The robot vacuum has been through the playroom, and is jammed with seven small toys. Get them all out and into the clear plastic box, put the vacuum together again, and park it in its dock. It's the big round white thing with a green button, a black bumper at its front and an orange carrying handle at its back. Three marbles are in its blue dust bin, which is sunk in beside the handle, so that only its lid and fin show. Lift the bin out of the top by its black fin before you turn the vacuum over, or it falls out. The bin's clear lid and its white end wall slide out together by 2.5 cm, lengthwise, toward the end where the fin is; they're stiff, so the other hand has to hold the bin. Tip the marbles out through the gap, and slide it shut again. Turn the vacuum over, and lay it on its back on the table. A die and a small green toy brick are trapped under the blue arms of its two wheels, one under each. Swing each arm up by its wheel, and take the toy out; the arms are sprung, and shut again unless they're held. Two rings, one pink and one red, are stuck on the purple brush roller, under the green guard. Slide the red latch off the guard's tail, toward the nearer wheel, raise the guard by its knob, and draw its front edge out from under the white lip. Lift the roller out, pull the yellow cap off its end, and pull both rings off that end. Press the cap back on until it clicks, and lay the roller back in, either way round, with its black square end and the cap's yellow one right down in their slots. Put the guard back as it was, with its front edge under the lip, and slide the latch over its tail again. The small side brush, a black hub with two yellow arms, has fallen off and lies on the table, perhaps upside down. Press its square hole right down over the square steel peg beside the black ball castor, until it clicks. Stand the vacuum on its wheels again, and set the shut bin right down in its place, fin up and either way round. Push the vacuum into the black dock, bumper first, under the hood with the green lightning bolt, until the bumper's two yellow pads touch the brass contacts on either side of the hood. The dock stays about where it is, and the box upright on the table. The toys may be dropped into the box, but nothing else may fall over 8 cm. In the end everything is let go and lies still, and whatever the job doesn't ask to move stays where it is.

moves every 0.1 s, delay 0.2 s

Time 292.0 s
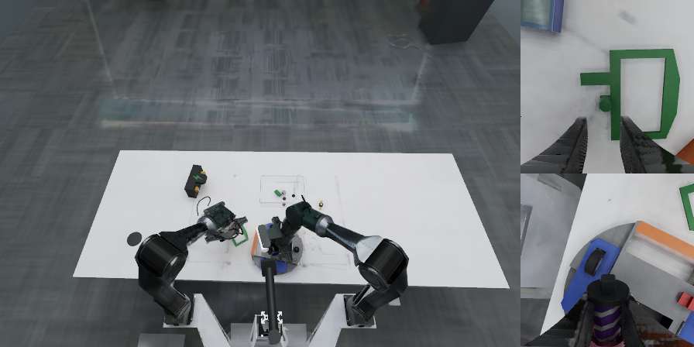C558 R504736320468593481482514597019 L461752340496600508587500548024

R491491502487524504490
R491491503487523504490
R491492503487523503490
R491493504486523503490
R491494504485523503490
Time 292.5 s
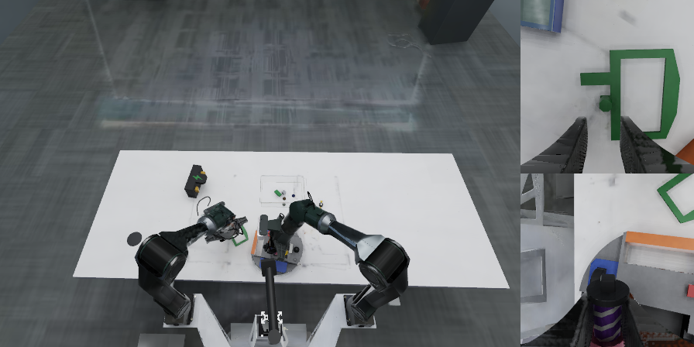C558 R501733320458588478512529595019 L461752340496600508587500548024

R492494505485523502490
R491494506485522502490
R491494507485522502490
R491494508485522503490
R491493509485522503490
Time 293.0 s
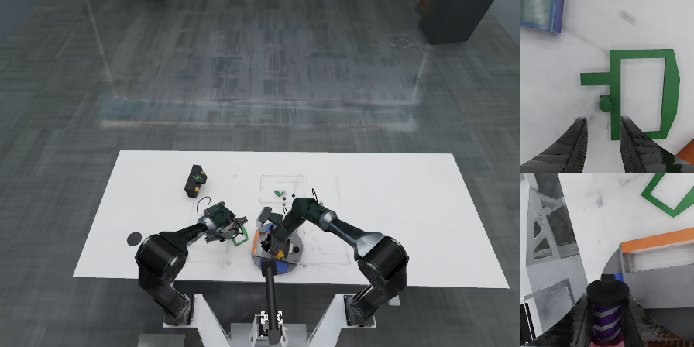C558 R498732322450583475538546580020 L461752340496600508587500548024

R491493510484522502490
R491494510484522502490
R491494511484522502490
R491493512484521503490
R491494512484521503490
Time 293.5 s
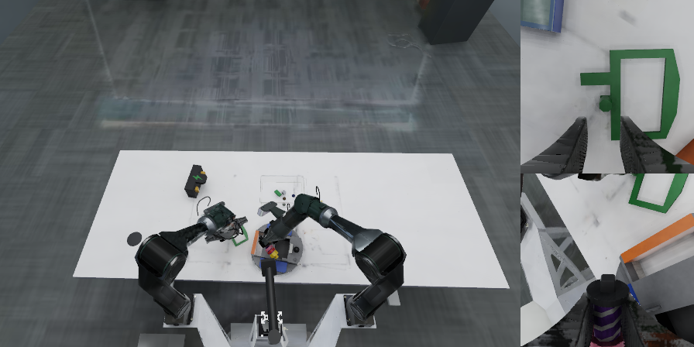C558 R496732326442578475558561554020 L461752340496600508587500548024

R492494513484521502490
R492494513483521502490
R492495514483521502490
R492494515483520503490
R493494516483520503490
